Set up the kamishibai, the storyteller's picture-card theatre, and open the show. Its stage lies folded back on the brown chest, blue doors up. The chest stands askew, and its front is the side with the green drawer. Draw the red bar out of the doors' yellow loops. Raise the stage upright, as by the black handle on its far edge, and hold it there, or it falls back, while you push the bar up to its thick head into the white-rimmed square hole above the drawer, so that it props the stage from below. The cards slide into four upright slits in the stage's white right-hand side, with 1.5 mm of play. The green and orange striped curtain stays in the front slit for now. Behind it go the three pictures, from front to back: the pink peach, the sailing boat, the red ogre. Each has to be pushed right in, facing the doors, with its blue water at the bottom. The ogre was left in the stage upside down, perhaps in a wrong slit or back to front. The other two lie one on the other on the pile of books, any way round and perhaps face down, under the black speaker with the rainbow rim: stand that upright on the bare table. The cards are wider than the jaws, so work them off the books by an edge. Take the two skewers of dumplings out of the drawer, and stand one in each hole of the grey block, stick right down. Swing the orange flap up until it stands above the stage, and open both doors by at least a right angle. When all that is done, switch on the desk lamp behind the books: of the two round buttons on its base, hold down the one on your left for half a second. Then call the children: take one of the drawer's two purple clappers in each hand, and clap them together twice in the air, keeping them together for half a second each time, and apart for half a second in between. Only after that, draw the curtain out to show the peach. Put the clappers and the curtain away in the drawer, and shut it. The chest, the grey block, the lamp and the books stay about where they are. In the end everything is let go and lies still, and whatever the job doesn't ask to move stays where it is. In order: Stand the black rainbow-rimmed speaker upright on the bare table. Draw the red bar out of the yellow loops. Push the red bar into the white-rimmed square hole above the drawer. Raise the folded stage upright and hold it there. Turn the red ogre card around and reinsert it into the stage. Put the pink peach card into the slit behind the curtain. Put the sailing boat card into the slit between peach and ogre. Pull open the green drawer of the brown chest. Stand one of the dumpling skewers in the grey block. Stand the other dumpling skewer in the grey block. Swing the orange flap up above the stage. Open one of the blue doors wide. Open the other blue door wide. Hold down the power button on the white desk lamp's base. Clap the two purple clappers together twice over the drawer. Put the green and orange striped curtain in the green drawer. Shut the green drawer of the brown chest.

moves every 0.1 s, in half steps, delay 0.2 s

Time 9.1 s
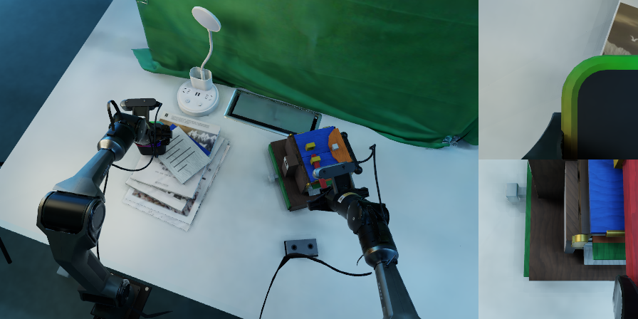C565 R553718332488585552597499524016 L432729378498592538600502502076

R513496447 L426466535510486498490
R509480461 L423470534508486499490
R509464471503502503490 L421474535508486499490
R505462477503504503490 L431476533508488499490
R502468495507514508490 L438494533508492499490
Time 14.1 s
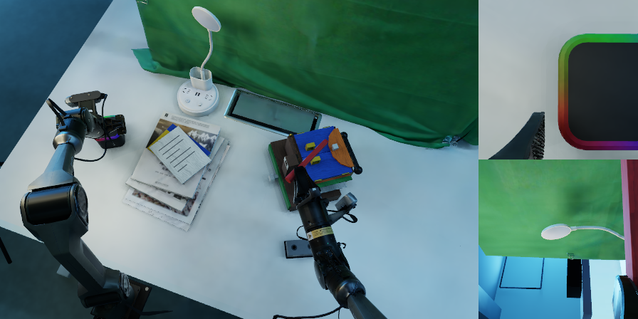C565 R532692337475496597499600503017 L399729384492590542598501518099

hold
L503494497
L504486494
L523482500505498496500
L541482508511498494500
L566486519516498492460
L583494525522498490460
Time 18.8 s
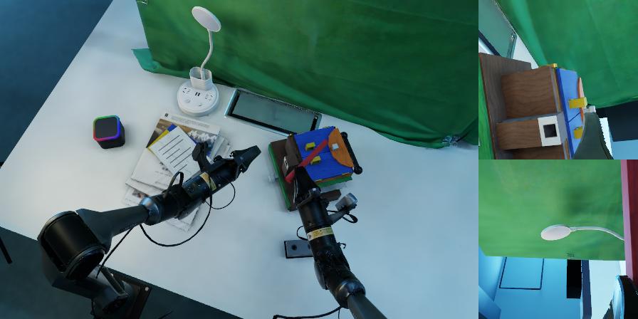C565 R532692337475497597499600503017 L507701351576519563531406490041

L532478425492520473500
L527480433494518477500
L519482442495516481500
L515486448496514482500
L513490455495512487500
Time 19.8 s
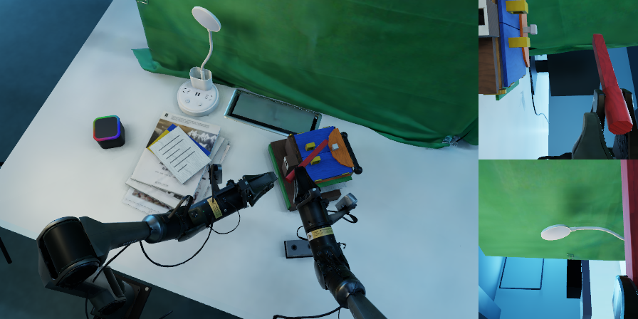C565 R532692337475497597499600503017 L517694331588502547504400496041

L505496473498508494500
L505498477498506494500
L502500482
L502502487
L500504489
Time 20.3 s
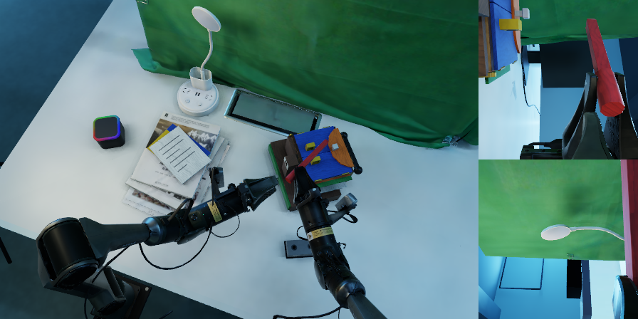C565 R532692337475497597499600503017 L518692328590500544501400498041

L499504492
L499504492
L500504494
L501502496
hold
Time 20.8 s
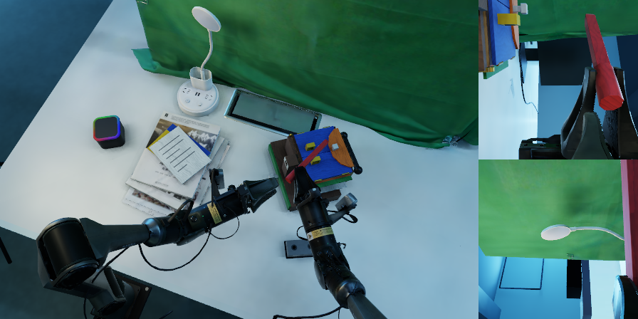C565 R532692337475497597499600503017 L518692327590499543500400498041

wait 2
L508502505
L516502509
L531500514
L541498519503500501500
L534498518
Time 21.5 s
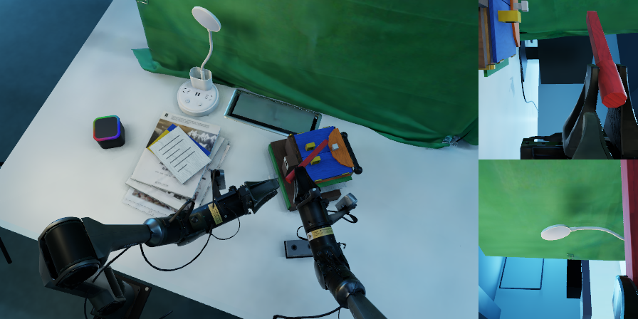C565 R532692337475497597499600503017 L519693327590499543500400498041

L530504517
L525504516
L525504516
L523504515
L520506514
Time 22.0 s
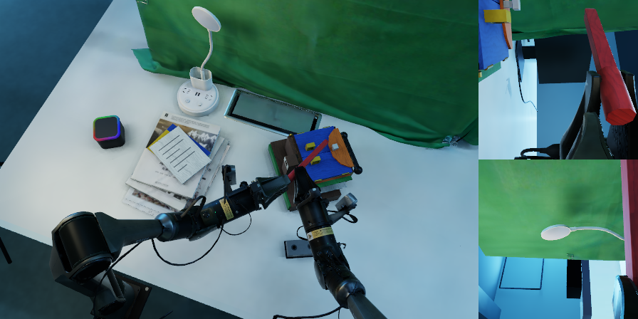C565 R532692337475497597499600503017 L525692329591497542499400496041

L518506515
L518504515
L517504513
L512504510
L507504508
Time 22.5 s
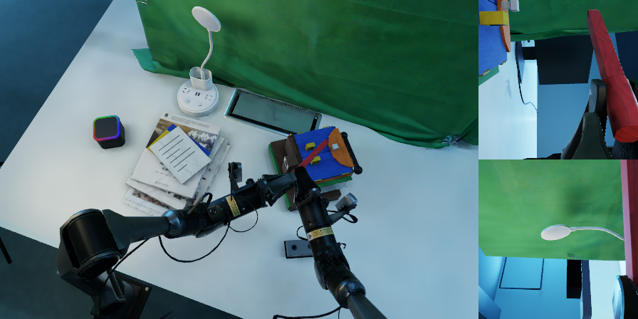C565 R532692337475497597499600503017 L528692331591498542499400496041

L505504507
L505506507
L505506507499498503460
L505504507499498503460
L504500505500500500475
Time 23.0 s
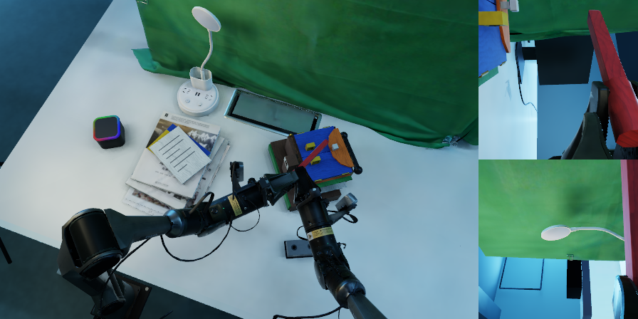C565 R532692337475496597499600503017 L529692331591498542500400496034

L501500504500500500485
L501498504500500500485
L501500504500500500485
hold
hold
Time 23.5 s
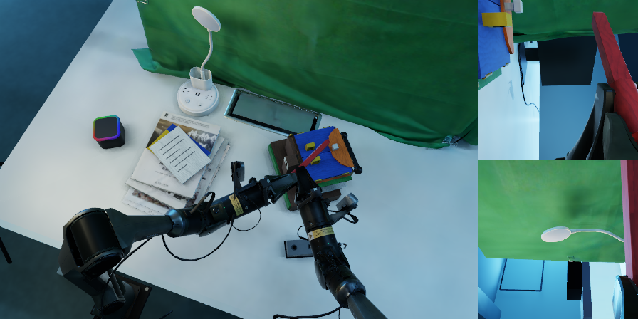C565 R532692337476496597499600503016 L530693332591499542500400496016

R496500499
R496500499
R496500499
R496500499
R496500499
R496500499
R496500499
R496500499
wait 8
R498500494500498500519
R501500491500498500519
R507502472500498500515 L498498501
R524502455 L497496497505500502490
R541498453499508498500 L492494503513502508490
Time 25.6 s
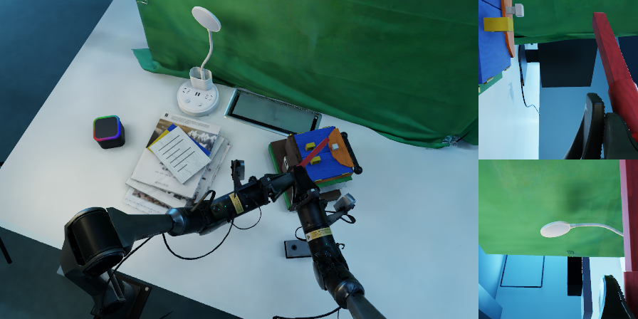C565 R530693336473497596498600502033 L530693333590499543500400497016

R550496461499510498500 L486492509524502513490
R562492488497514497512 L480490516534504518490
R572492512494518496512 L475486520540504522490
R578502527490520495506 L473486520545504524490
R579506535490522495500 L471486519546504526490
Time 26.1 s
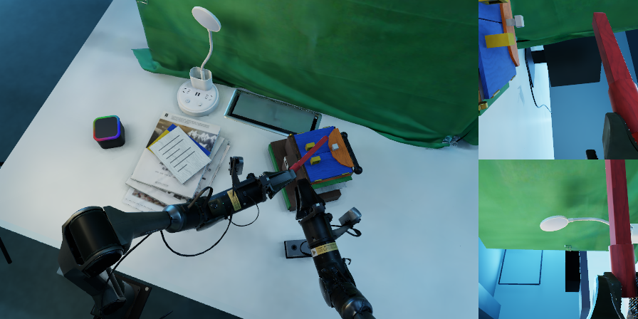C565 R533693329474499597498600501043 L528693335591500541507401486016

R579514535490520497500 L471496519546504526490
R578524534490520497500 L469504520544504529490
R578536534490520497500 L467516520544506529490
R577540532490520497500 L466526519544506529490
R579540529490520497500 L465532515544506529490
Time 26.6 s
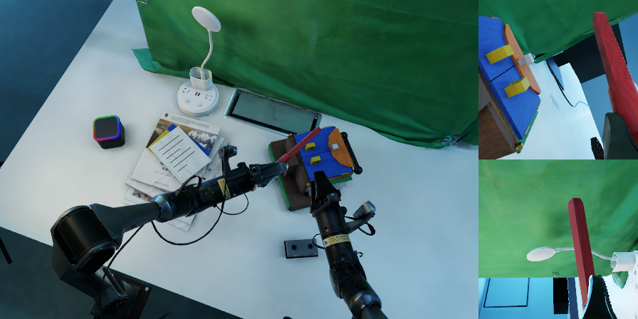C565 R544695334483506598500600494046 L522693340592505539522412459016

R578538527490518497500 L464538513542508527490
R580538527490518497500 L463544509540510528490
R581540524490518497500 L463548509540510528490
R582542521490520497500 L462552505539512531490
R581542520491520499500 L459552504539512531490
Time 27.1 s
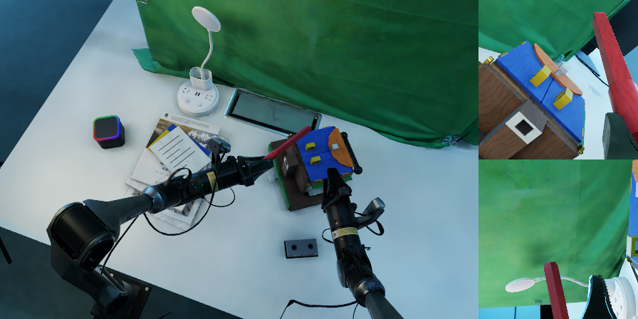C565 R554704339491512599500599488046 L515699345592511538535433435016

R580542516491518499500 L458554500538514529490
R582542515491518499500 L455556499538516529490
R579544512493518498500 L454556495536518529490
R574546511493516498500 L453556494536518529490
R569548509495516498500 L452556490534520528490
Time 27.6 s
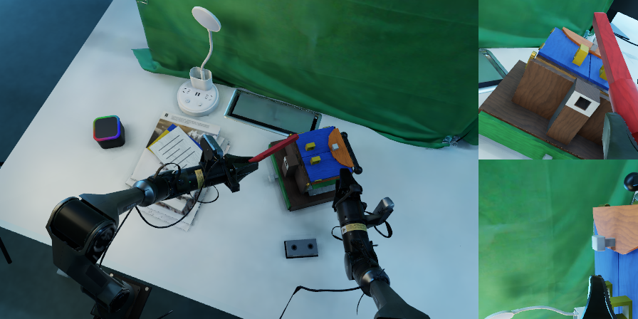C565 R564713342499520598499598480046 L506708348592520534539461417016

R568550505495516498500 L453552487530520525490
R561556499491514499500 L465542485522516520490
R561564493487514498500 L470536483518514515490
R561570491482514498500 L475530484513512512490
R560576489478514499500 L477528485512512510490
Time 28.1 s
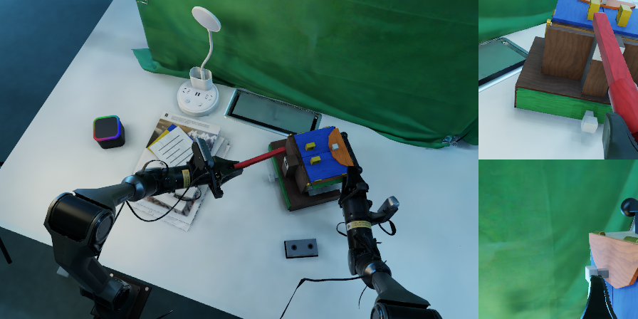C565 R569715345502515599498599485046 L497717348591529529534486407016

R559578487478514499500 L480524486510510509490
R558582485477516500500 L482522485507508508490
R555584482474516499500 L486518486505506507490
R555588482472516499500 L488518485504506505490
R557592482472516499500 L486518486504506505490
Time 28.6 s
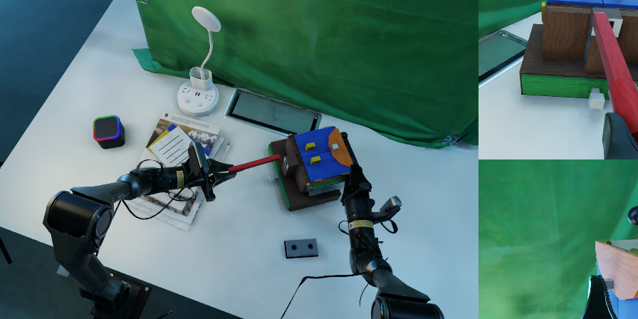C565 R571715346503511599498599489045 L493720347591533526528497404016

R560596483470516498500 L486518486504506505490
R559596481470516498500 L489516487501504504490
R556596480468516499500 L493512488
R556596478468514499500 L498508488
R556596478468514499500 L498508488
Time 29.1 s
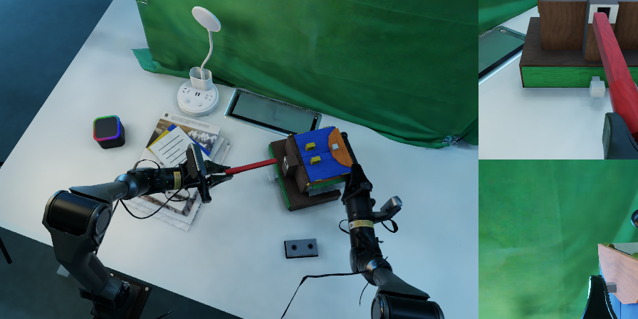C565 R572715347503509600498600491045 L491722347591534525526501403016

R556596478468516499500 L498508488
R556596478468516499500 L498506490
R554596478466516500500 L500502494
R556596478466516500500
R554596478468516499500
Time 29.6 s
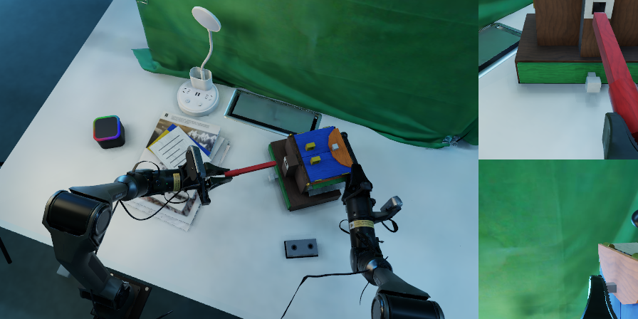C565 R572715347503509600498600491045 L491723345591535524525501403016

R556596478466516500500
R557598486466516500500 L504500501
R557602492466516500500 L511500500
R559606504465516498500 L520500501498502501490
R560610512465514498500 L526500501
R557610509463514498500 L524498506
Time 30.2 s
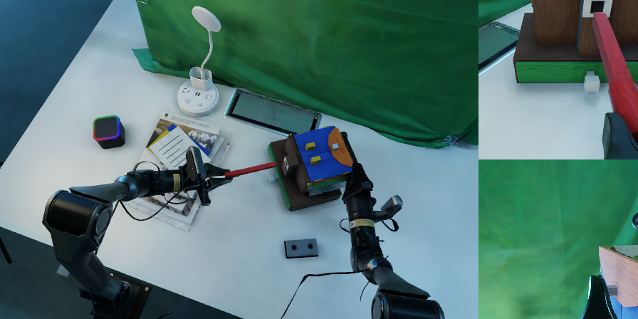C565 R572715348503509600498600491045 L491723345591535523524500403016

R551614505463512498500 L518498508499496503490
R546616503461512499500 L512498510
R543618501461512499500 L510498511
R542620500461510497500 L509496514
R541622496459510498500 L509494512
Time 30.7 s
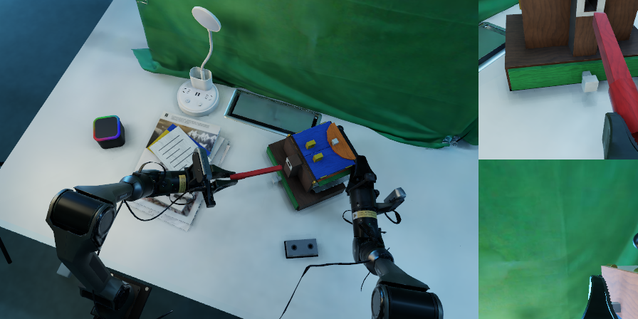C565 R576715353505507600499600493045 L495724344591536521523500403016

R538624495459510498500 L509494512
R537626495459510498500 L506496511
R537626491460510500500 L504496511
R535626485460508500500 L504496511
R532626482460508500500 L504496511
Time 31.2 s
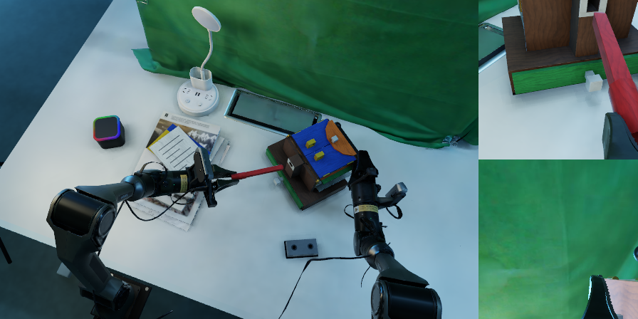C565 R577714357507507600499600493045 L495724344591536521523500403016

R531628480458508500500 L503498509
R531626480458508500500 L502498506
R531626480460508500475
R531628480460508500475
R530618478461508499487
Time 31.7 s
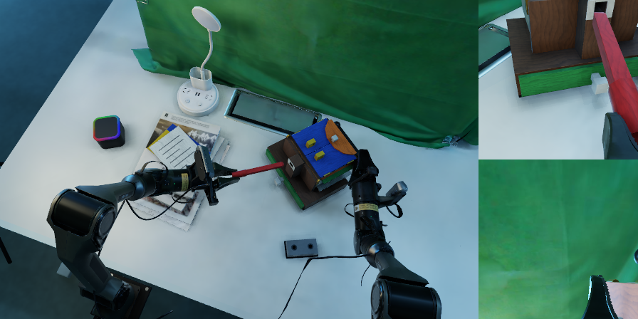C565 R578715357507507599499600493039 L496723345590536523525500403016

R531604480465508498500
R531602480465508498500
R530602478465508498500
R531602480466508500500
R531602480465508498500
R531602480465508498500
R530602478465508498500
R530602478466508500500
R531602480466508500500
R531602480465508498500
R531602480465508498500
R530602478466508500500
R529594481468508499500 L495500498
R526586482472506499500 L488500496
R522570484477506500500 L476502494498502501490
R519554487483504500500 L467502491
R513540489487502500500 L467500486
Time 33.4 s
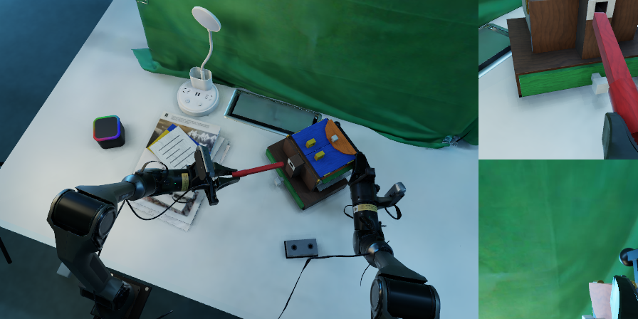C565 R578718357507510599499600490019 L496723345590536523525500403017

R510524492492502501500 L473498484
R508520493494500500500 L483494487
R506512494496500499500 L490494489
R506512494 L494494489
R506514494 L496494489
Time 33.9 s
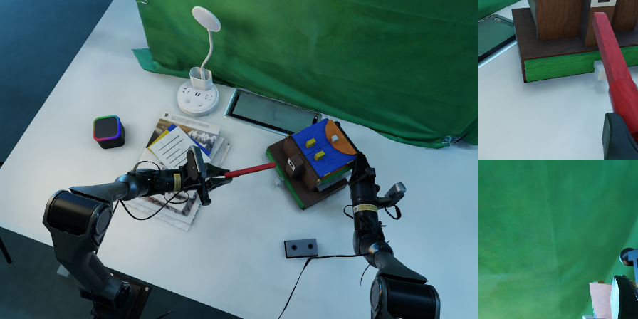C565 R578718357507510599498600490019 L491724345590537523525499403017

R511512483 L496494489
R516512475 L496494489
R526510461 L497496492
R541508449 L498498494
R549506446497506497500
